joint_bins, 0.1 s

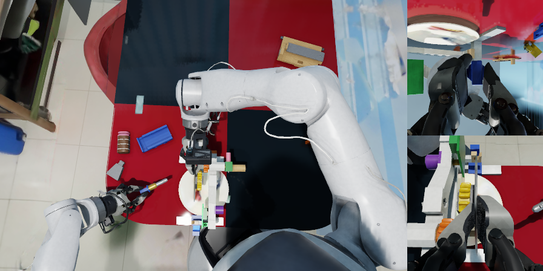R joints 21 -74 -58 -70 -76 -46 -76, 326 -54 187, -66 57 -50, 65 76 1, 2. L joints 14 -42 3 -82 -126 57 -1, 394 122 113, -16 -68 -71, 98 -21 -2, 11. Camera 253 -33 994, 17 -14 -97, -64 -77 0

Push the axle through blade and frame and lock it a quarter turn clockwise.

128 128 128 128 128 128 128 0 114 117 147 134 137 128 108 0
